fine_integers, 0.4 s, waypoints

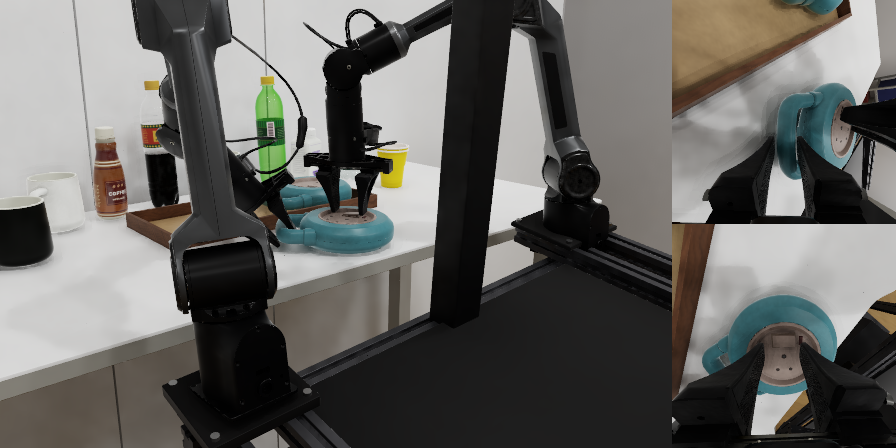R 240 -60 61, 6 -9 -99, -89 -46 -1, 41. L 284 43 24, -13 -63 -76, -48 -64 61, 28. Camera -533 597 315, 75 -61 -27, -63 -77 0
24029,-6015,6069,26406,-15991,1525,4129,28425,4322,2410,23505,-6624,692,2764

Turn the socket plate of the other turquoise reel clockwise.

24120,-6388,7393,31143,-3136,1762,4216,28695,4449,2494,23481,-6481,725,0
